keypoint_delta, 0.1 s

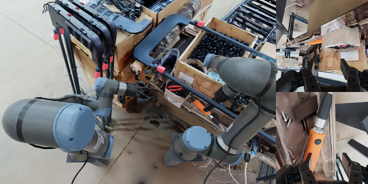R 414 928 410, -32 94 -12, -64 -31 -70, 59. L 70 838 454, 87 48 7, -11 6 99, 53. Camera 1016, -1 87 49, 100 1 0

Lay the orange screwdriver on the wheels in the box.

R497512499506499518502505506 L500500500501500496499500504
